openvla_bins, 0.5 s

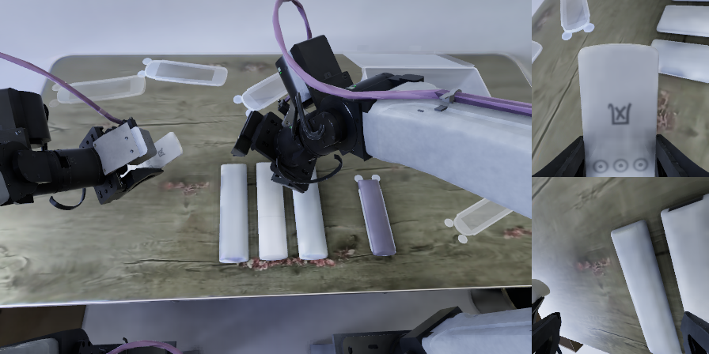R -14 -23 514, -55 22 81, 77 51 39, 79. L -198 -29 525, 59 -15 79, 42 90 -15, 42. Camera 557, 3 -47 -88

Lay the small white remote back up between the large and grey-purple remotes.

138 120 115 102 100 154 228 163 129 107 162 159 141 81
